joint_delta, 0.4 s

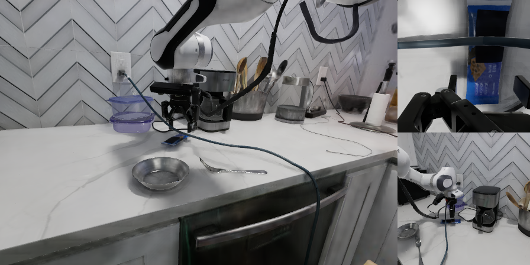R joints -5 30 4 -89 -4 120 55, 701 -25 38, 1 -3 -100, 82 57 0, 68. Camera 52 327 269, 79 -53 -31, -54 -84 5

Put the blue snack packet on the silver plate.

R499514501494500521496500
